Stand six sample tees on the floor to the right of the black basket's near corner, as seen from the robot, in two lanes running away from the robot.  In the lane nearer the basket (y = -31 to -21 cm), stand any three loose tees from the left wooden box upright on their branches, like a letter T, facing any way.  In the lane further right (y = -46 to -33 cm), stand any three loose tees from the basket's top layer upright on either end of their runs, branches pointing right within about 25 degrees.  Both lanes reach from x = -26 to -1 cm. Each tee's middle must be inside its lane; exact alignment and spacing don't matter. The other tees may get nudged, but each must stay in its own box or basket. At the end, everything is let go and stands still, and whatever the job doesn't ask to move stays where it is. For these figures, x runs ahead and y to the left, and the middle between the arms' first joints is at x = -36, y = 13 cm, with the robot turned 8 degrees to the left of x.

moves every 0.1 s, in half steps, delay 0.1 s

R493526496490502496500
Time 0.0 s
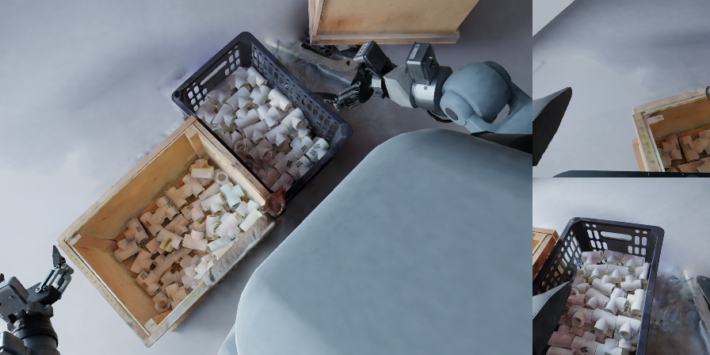C577 R526694346428555542554506584101e641644252 L391697258462556573587497548102e474656127

R487554490480504489500
R479566487473504487491e510518578
R477566486470504487491e509516590
R479570484470504485482
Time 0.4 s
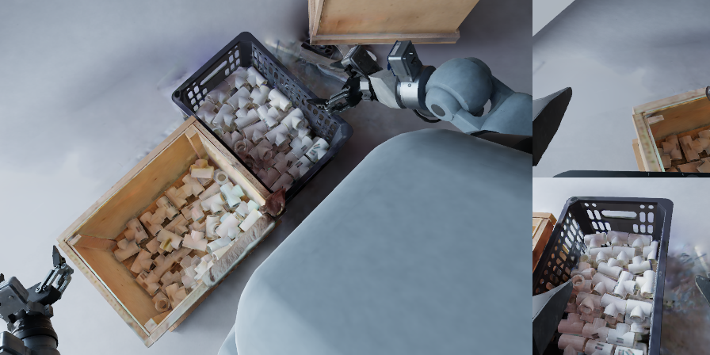C577 R523706345435568533558516580095e642646265 L391697258462556573587497548102e474656127

R479568484469506486487
R483570483472504483479e510458651
R487574484477504480485e493470637
R486574486480506480477
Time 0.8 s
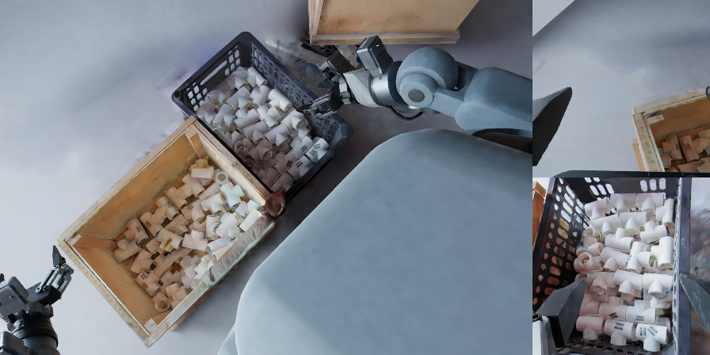C577 R518720342444580521564525573072e642643290 L391697258462556573587497548102e474656127

R484572484480508480484
R482570484477508480487e456510603
R482570487474508480494e449508605
R486568492477508483500
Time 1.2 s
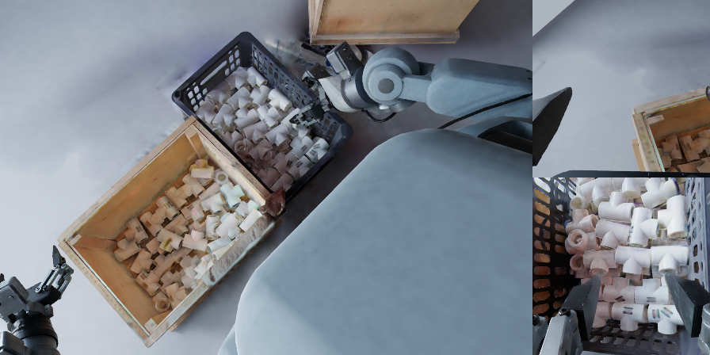C577 R514734339457590509572528563054e635645309 L391697258462556573587497548102e474656127

R487560493479506487500
R489544492483506492500e466510545
R494536500493504493500
R496534496494502494500
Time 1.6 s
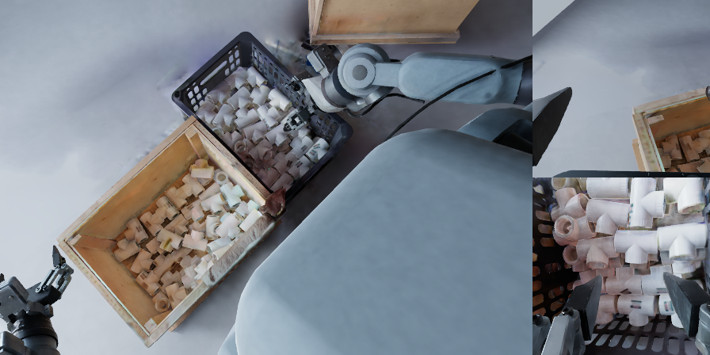C577 R512744338464593501577529557053e627648320 L391697258462556573587497548102e474656127

R494530492493502496500e482504521
R496522496494502497500e483490531
R500516500
R497514497
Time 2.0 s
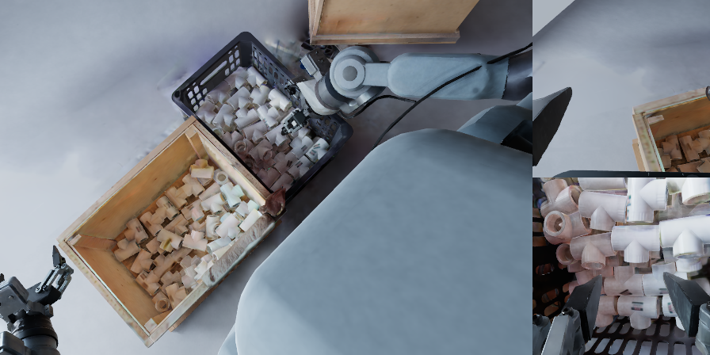C577 R511749337466594498578530555053e624649323 L391697258462556573587497548102e474656127

R497514497497500500500e489488523
R496512496e487482530
R501512501500500497500
R499512496
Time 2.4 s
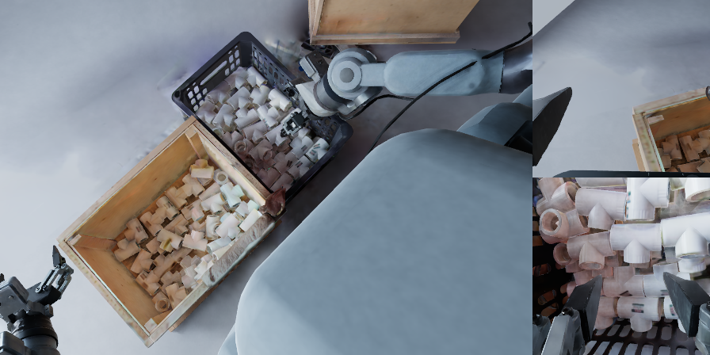C577 R511751336466594497578530555053e623647327 L391697258462556573587497548102e474656127

R497510497497502500500e487488521
R499506499e490484521
R501502504
hold
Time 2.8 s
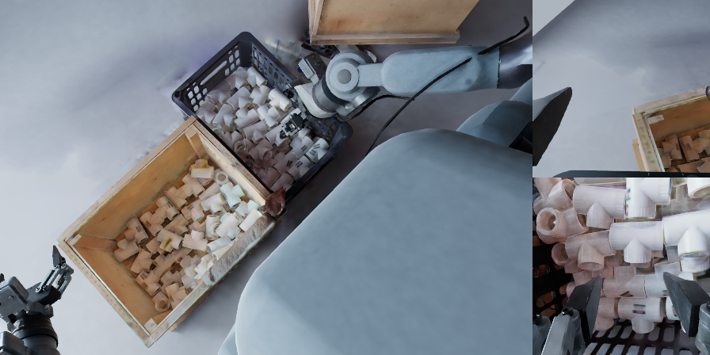C577 R511753336466594496578531554053e621647328 L391697258462556573587497548102e474656127

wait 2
R497528500503502500494
R492554500504504501494
R491560492501504501492
R496552496503504500495e480520506
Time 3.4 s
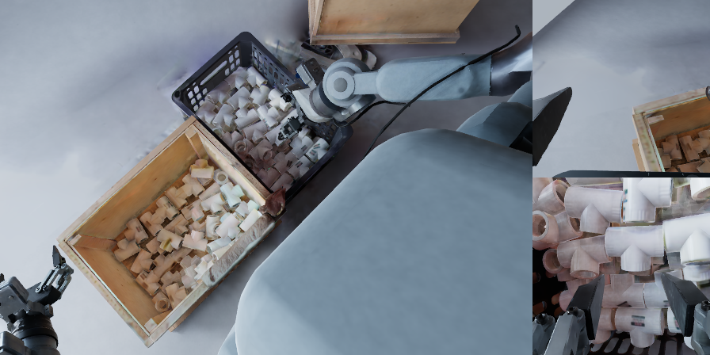C577 R509760336465594499579530553047e619651327 L391697258462556573587497548102e474656127

R493542499e479512513
R492536500
R489532500
R490532499
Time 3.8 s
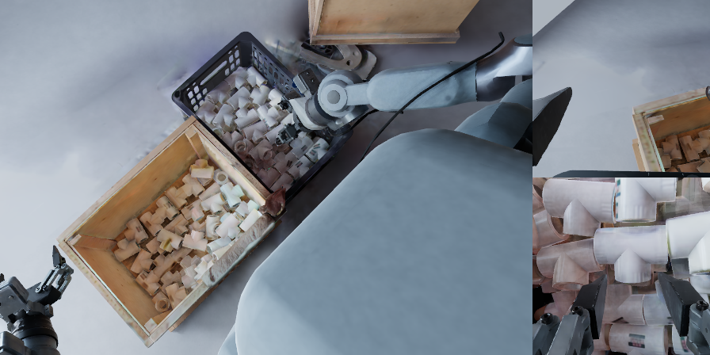C577 R507768335465594500580529553045e616655328 L391697258462556573587497548102e474656127

R494520500500500500460e486502511
R497508500500500500460e490490518
R500500503500500500465
R500498503500500500468
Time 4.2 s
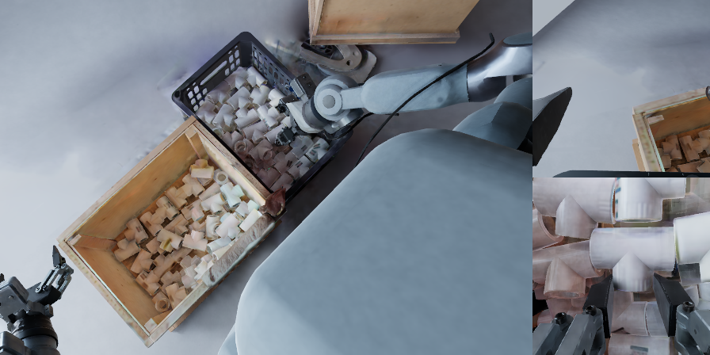C577 R506771335465594500580530553032e614655329 L391697258462556573587497548102e474656127

R503474503500500500468
R506450503500500500468
R504434504508496503490e518450521
R507432504517492503490e521446518
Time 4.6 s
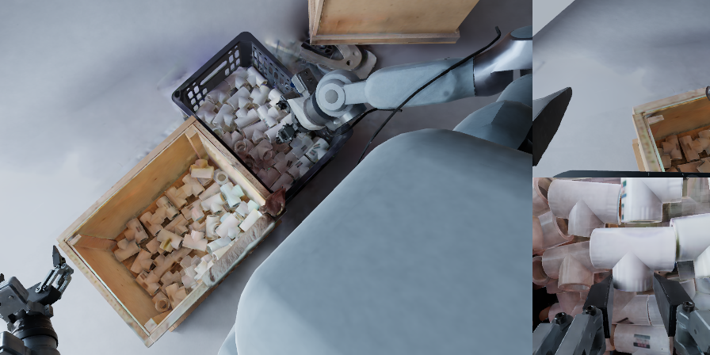C577 R507763336464593501579529553032e616650331 L391697258462556573587497548102e474656127

R511432503525490506490
R513430501531490511490
R528424491524484504490
R542420491518480493490
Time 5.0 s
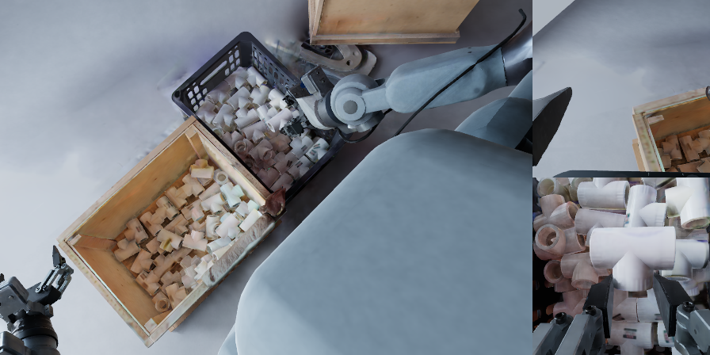C577 R511749337460590517574521564032e622636333 L391697258462556573587497548102e474656127

R540424508524480493490
R534430511528482497490
R534440511530486501490
R534446511531488503490
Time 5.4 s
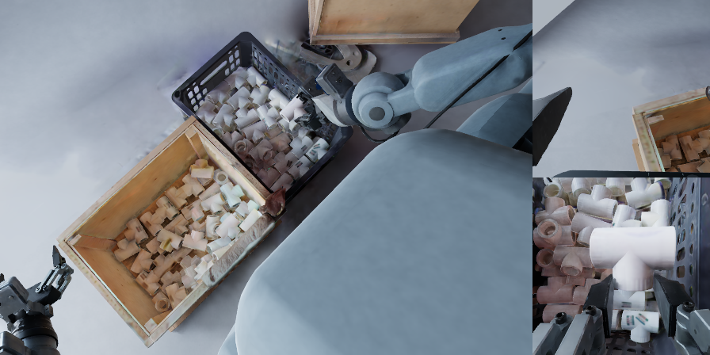C577 R518734341460586531566504575032e625620335 L391697258462556573587497548102e474656127

R533452515530488504490
R531454520530488504490
R523476511516492501490
R511496494
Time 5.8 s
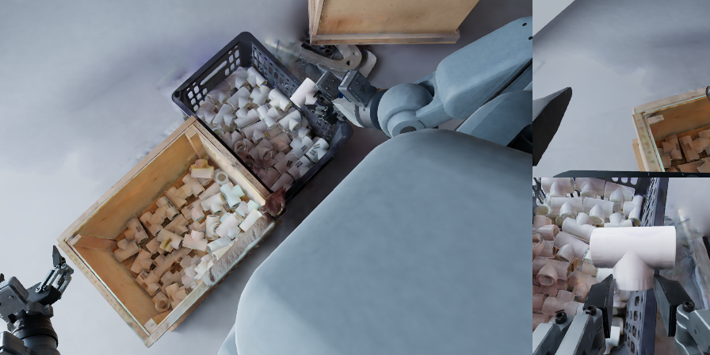C577 R524726345454578544560490580032e625609336 L391697258462556573587497548102e474656127

R503502494
R501502496
R501502496
hold
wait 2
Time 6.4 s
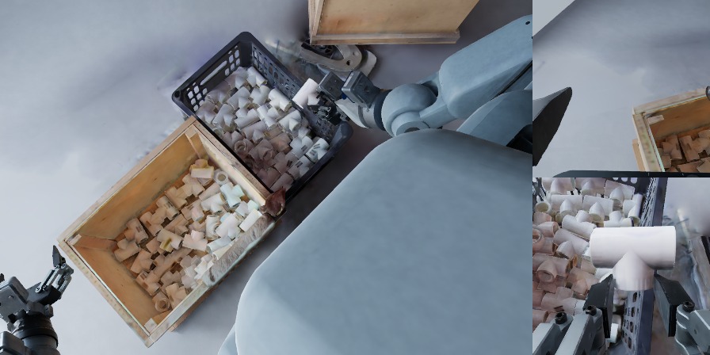C577 R524726344454578543560491580032e625607336 L391697258462556573587497548102e474656127

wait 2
R521502516511494497490
R544504532521486493490
R565518542527486490490
R565524542528486491490
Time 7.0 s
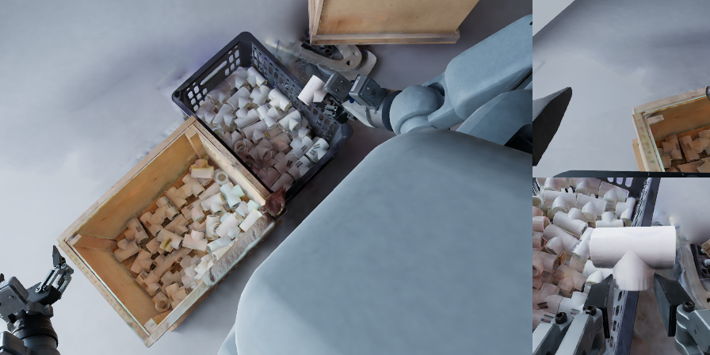C577 R530726349452573549553479582032e625605336 L391697258462556573587497548102e474656127

R567532538530486490490
R565536539531486491490
R564540535530488493490
R565544537531490491490
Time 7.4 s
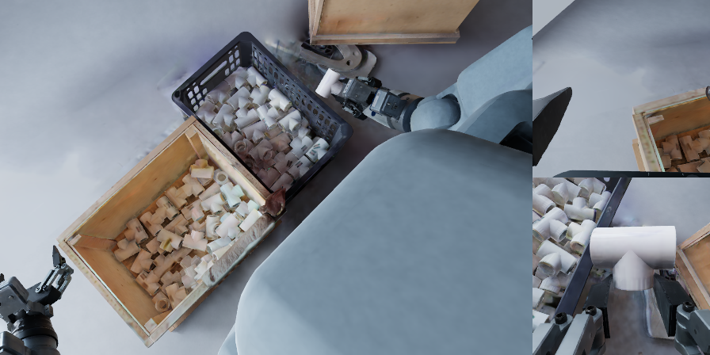C577 R541733355449563559542459581032e625609336 L391697258462556573587497548102e474656127

R561546538534492491490
R559548537534492491490
R558550535533492490490
R557552537531490489490
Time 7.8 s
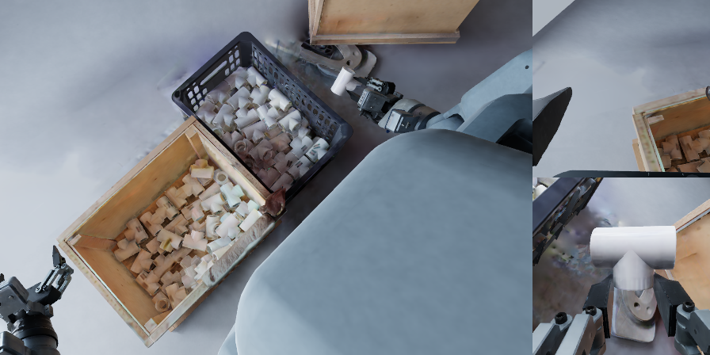C577 R551742361447550569534439571032e627621333 L391697258462556573587497548102e474656127

R554552537528488486490
R554552537528486483490
R555552535527484482490e510550470
R554552534524482482490e508548469
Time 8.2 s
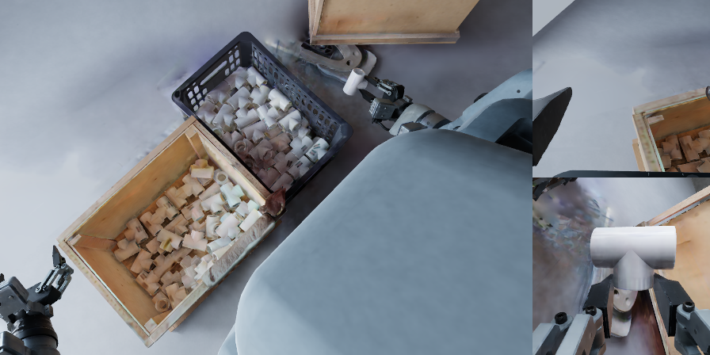C577 R560753366444542571520424561032e628632328 L391697258462556573587497548102e474656127

R558550538523482480490
R555548538523480480490
R554550537523478480490
R554550537524478482490
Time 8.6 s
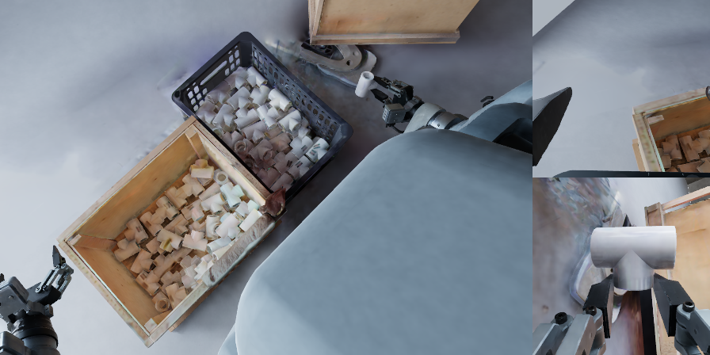C577 R571764371438540568501414551032e628642323 L391697258462556573587497548102e474656127

R554548537524480482490
R554550537523480480490
R545548534521480482490
R538544530518484484490
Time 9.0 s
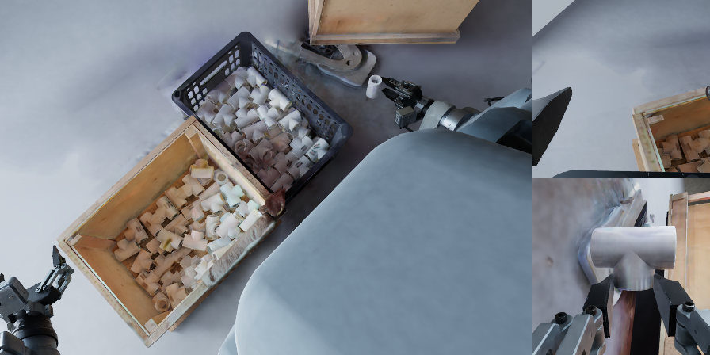C577 R580775375432538563483409537032e625653319 L391697258462556573587497548102e474656127

R530532524514490489490
R517528517508496494490
R507524513
R500522508
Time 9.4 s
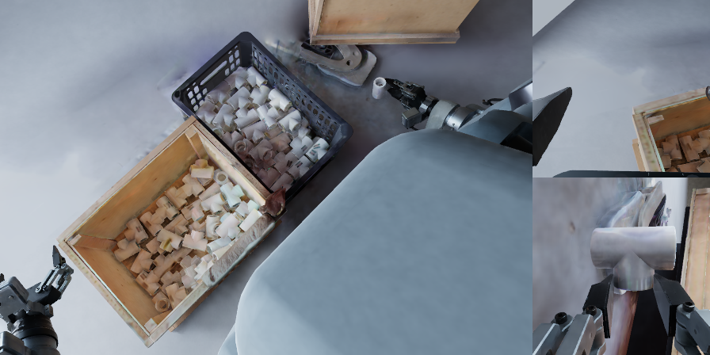C577 R584782377431538562477408531032e620662315 L391697258462556573587497548102e474656127

R501516507
R501510507
R500510506
R499508507
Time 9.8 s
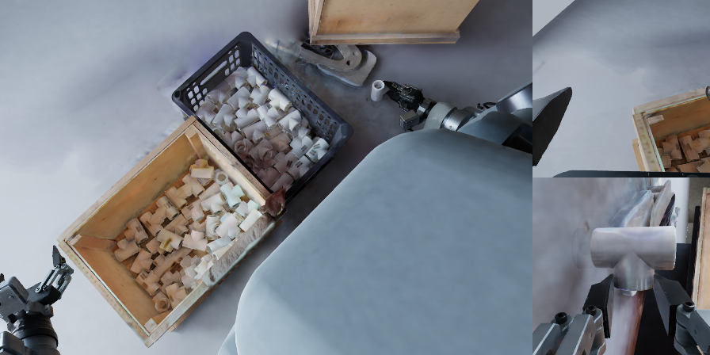C577 R584786378431538562477408531032e617667313 L391697258462556573587497548102e474656127

R499510507
R500510506
R500508506
R500502506
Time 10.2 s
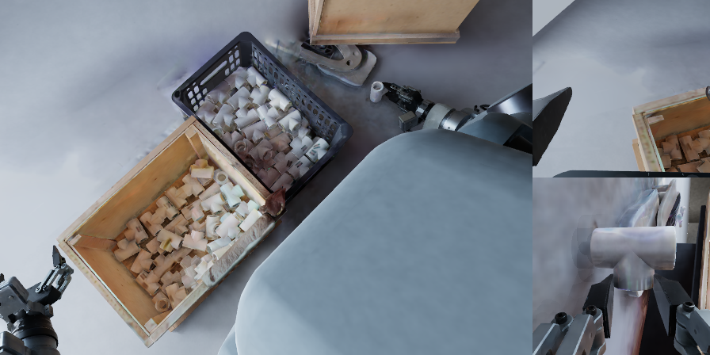C577 R584788377431538562477408531032e614670312 L391697258462556573587497548102e474656127

R499498507
R497496506
R496498504
R497498503
R497498503
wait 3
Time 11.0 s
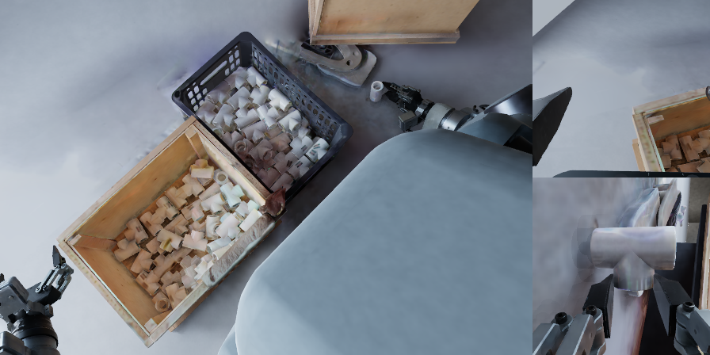C577 R584788378431537563477407530032e614671311 L391697258462556573587497548102e474656127

hold
hold
R500500500500500500514
R500500500500500500514
R500500500500500500512
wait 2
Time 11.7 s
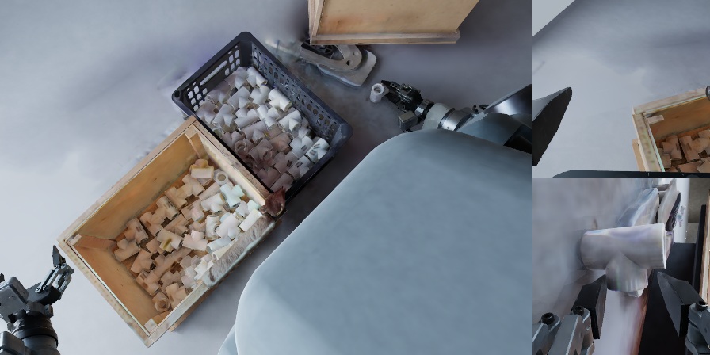C577 R584788378431537563477407530044e614671311 L391697258462556573587497548102e474656127

hold
R518490484
R535480467
R528470463486508503500
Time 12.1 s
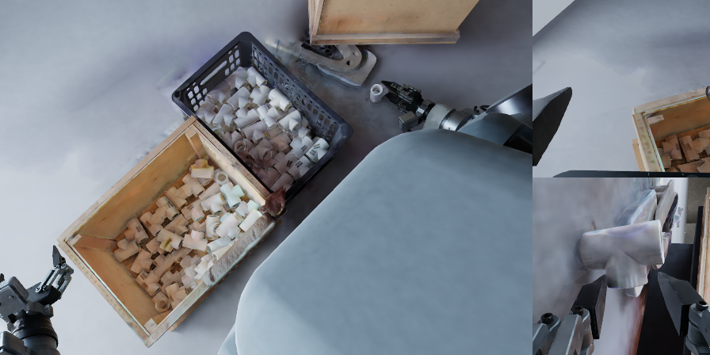C577 R587786376431537563477407530044e617666313 L391697258462556573587497548102e474656127

R506462466473516507500
R473448468467520510500
R455450458465520510500
R445444456465520513500
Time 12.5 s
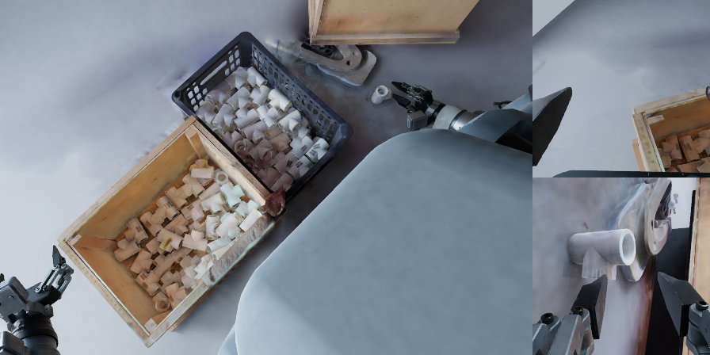C577 R586777371439547563486414550044e627648320 L391697258462556573587497548102e474656127

R446442458466522511500
R446440461465520510500
R443440461465520510500
R443438463465520510500e496408535
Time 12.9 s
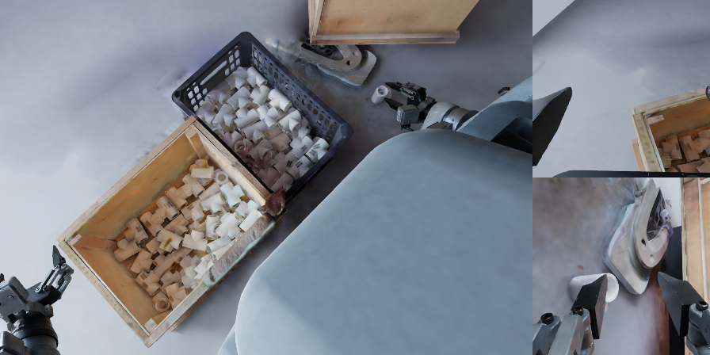C577 R577764365446558561501428570044e629628328 L391697258462556573587497548102e474656127

R439440459463518509500
R439438462465518507500
R439436465465518507500
R436440462465516507505
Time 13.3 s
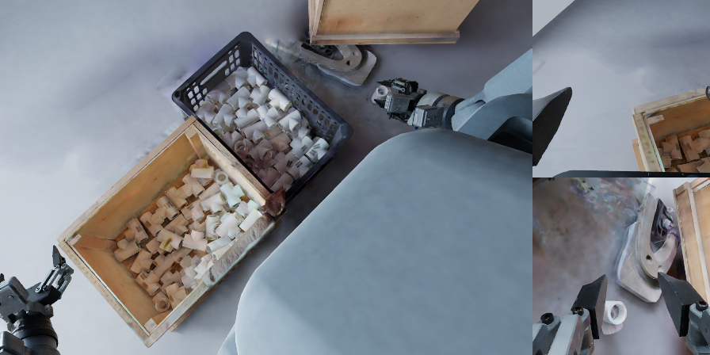C577 R567752359452571552515449584044e626610335 L391697258462556573587497548102e474656127

R433438468465516507505
R431440468465516507505
R429440469466514506500
R431448470466514506500
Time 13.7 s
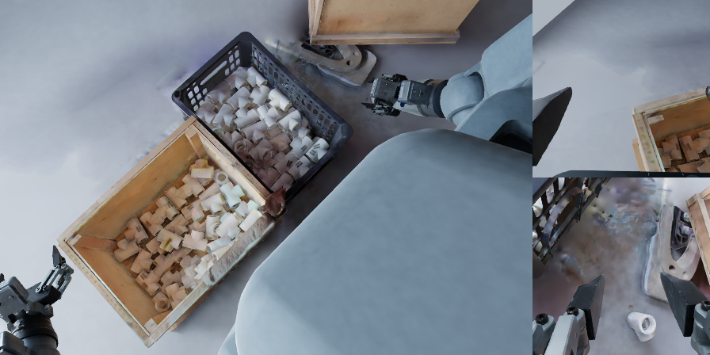C577 R555740353456581538528472592050e620595339 L391697258462556573587497548102e474656127

R432454475469512506500
R432460475470514507500
R429464475470516507500e490478501
R426472475473518507500e497496500
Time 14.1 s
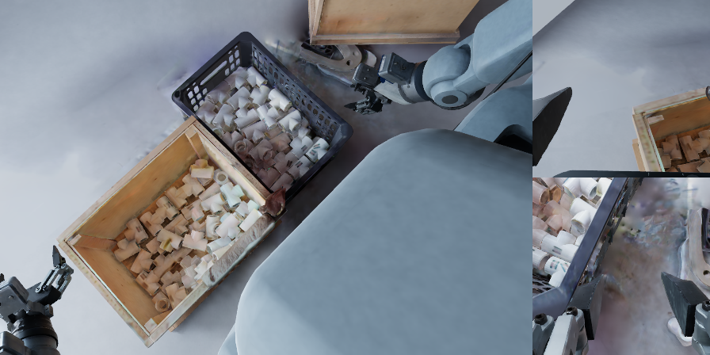C577 R543732349456587524540495592050e619588339 L391697258462556573587497548102e474656127

R428480473473518507500
R428490468475522509500
R425492476476526510500
R425502473476528510500
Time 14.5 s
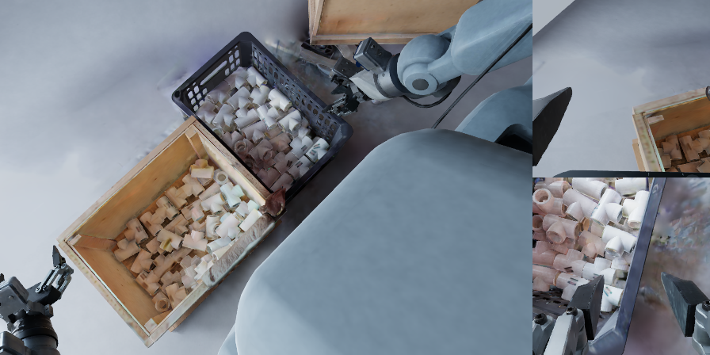C577 R529730344456588514555514583050e621595338 L391697258462556573587497548102e474656127

R426508480479528510500
R431520482477528511500
R435528486476530510500
R442540490475528509500
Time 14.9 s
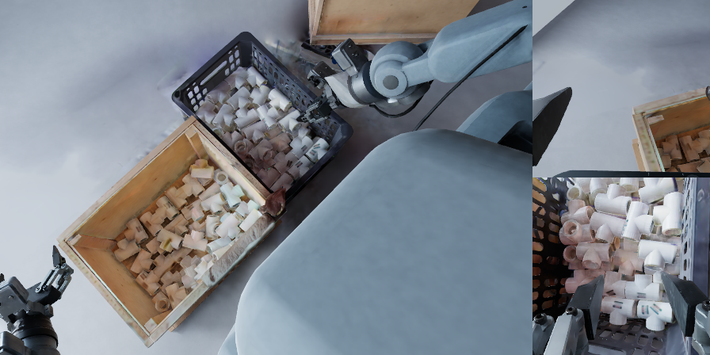C577 R516734340453588508569531565050e626614335 L391697258462556573587497548102e474656127

R445544493477526509500
R458548500479524507500
R466544500480520506500
R477538503484516504500e494562477
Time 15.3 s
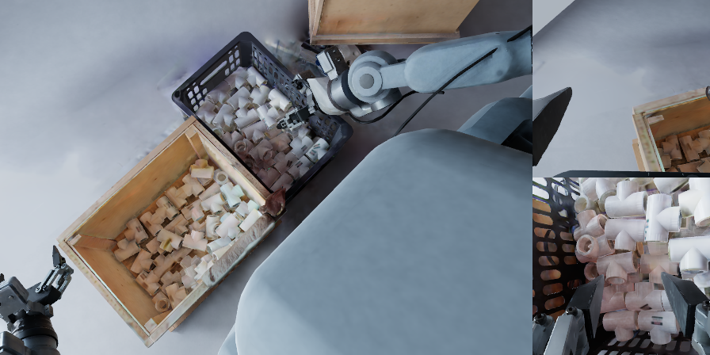C577 R507743339449586502576544547050e626634330 L391697258462556573587497548102e474656127

R483532503489512503500
R489526503492508503500
R492522503493506501500
R492518503493506501500
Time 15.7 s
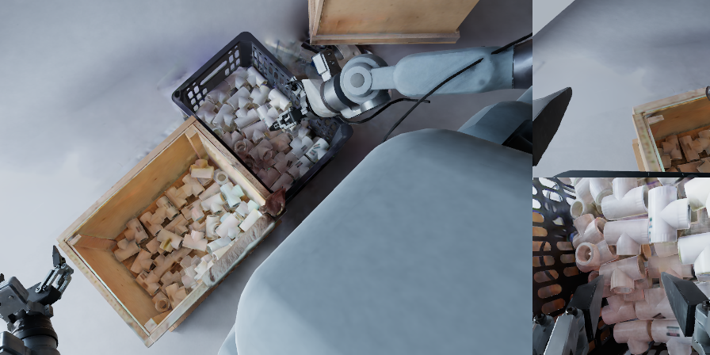C577 R504748339447585500578549540050e625643327 L391697258462556573587497548102e474656127

R493514501493506501500
R496512501496504501500
R494512500496502501500
R494512500496502501500
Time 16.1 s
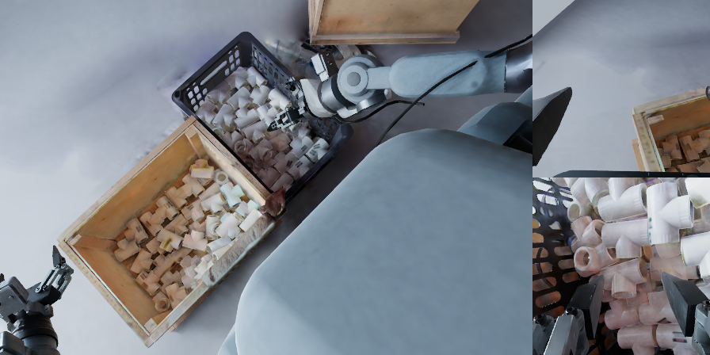C577 R503751339447585498579551536050e624646326 L391697258462556573587497548102e474656127

R494512500496504501500
R496510499e493500507
R499504499e494496509
hold
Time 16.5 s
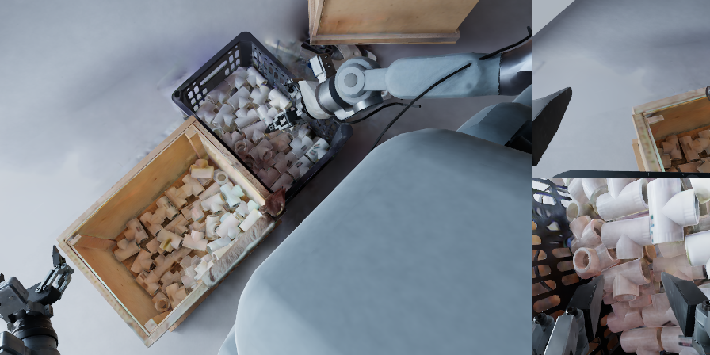C577 R502753339446584497579552533050e623648326 L391697258462556573587497548102e474656127

hold
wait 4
R484524499499498501500
R469548497500496503500
R466554494500496503494
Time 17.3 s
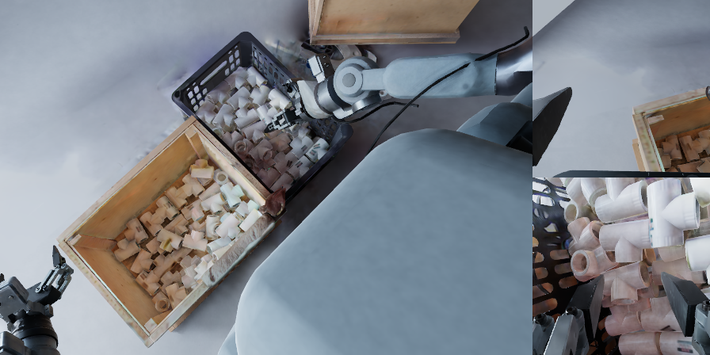C577 R499757339445583496578553535050e621651326 L391697258462556573587497548102e474656127

R472548497501498501494
R477538500501498501494
R479532496
R482530499
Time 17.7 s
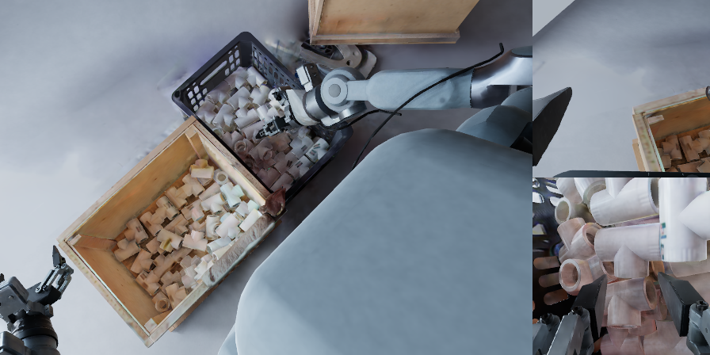C577 R494765338444583496577553536044e615659324 L391697258462556573587497548102e474656127

R479528496e473518507
R487518496499500499460e482506513
R494506497500500500460
R499502499500500500467
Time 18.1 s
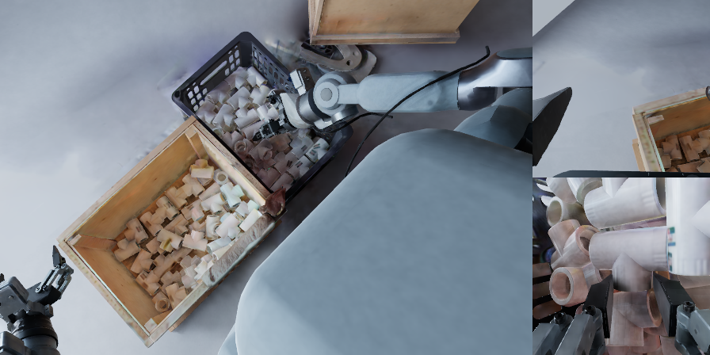C577 R491768338444583496577553536032e612662325 L391697258462556573587497548102e474656127

R501502499500500500468
R504478499500500500468
R508454497
R511434503508496497490e524450521
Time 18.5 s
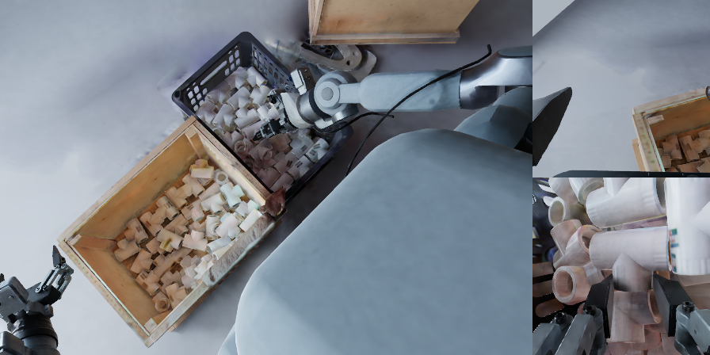C577 R493764338444583496577553535032e614658326 L391697258462556573587497548102e474656127

R513430504518492496490e526446523
R518430501525488494490
R524430499528486491490
R528432497530486490490
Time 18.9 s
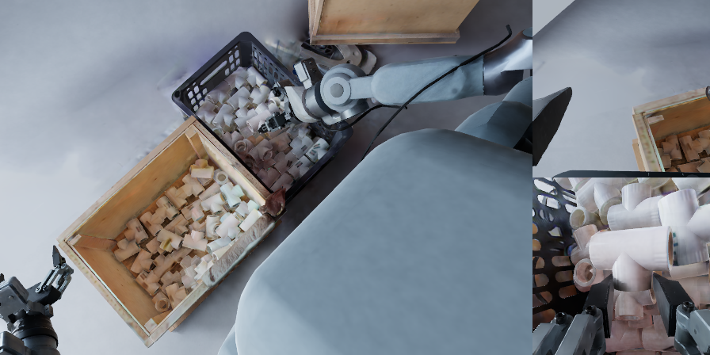C577 R498752340450586507577541549032e619648330 L391697258462556573587497548102e474656127

R524430499531486491490
R524434504531486497490
R524436510533486504490
R530442513531486508490
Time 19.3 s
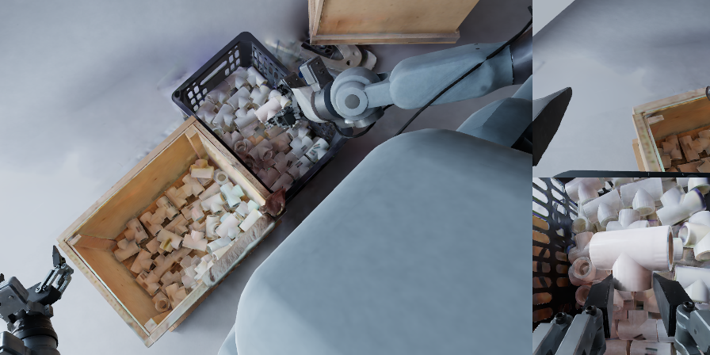C577 R503738343450583524573526564032e623635332 L391697258462556573587497548102e474656127

R530444510528484508490
R527444515528484508490
R523442520530484507490
R516468507517492503490
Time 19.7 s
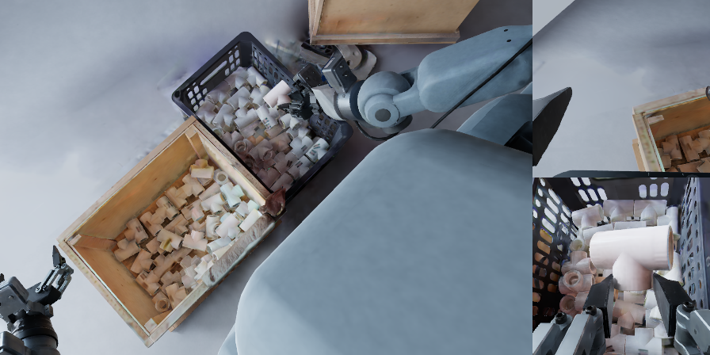C577 R508726347442573536564514576032e626621334 L391697258462556573587497548102e474656127

R506494494
R500502492
R499500496
R499500496
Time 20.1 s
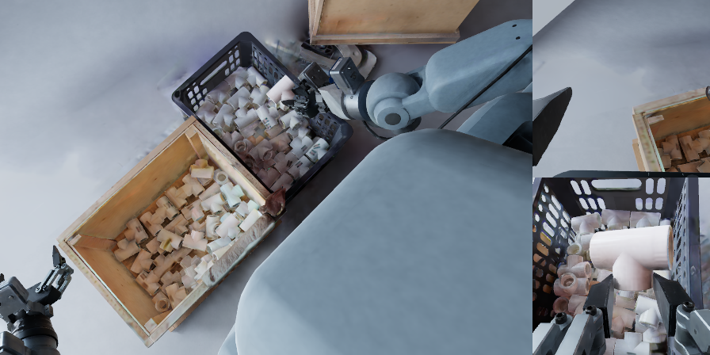C577 R509725346442573536563513576032e626615335 L391697258462556573587497548102e474656127

R499500496
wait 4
R524504510508496497490
R548506523517492494490
R567512530521494493490
R568512531523496494490
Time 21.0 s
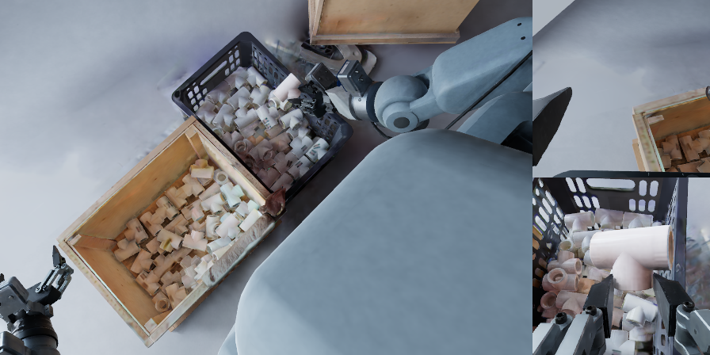C577 R515725349441569541560504580032e626612336 L391697258462556573587497548102e474656127

R569514527524498496490
R571514528527498499490
R572518524527500499490
R575522524527500499490
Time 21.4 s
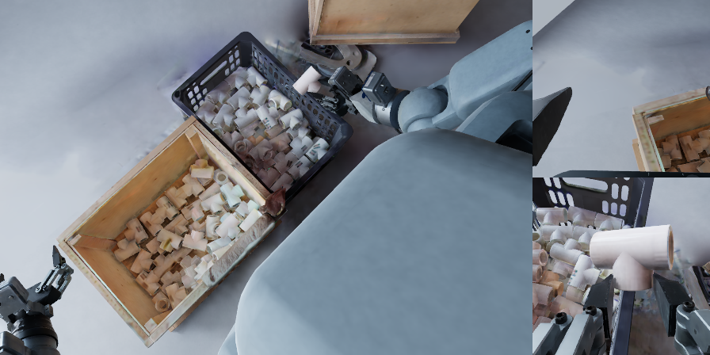C577 R528727354441560553559488580032e626610336 L391697258462556573587497548102e474656127

R571526520528496497490
R572532518528494494490
R571536517527490490490
R571536517525488486490
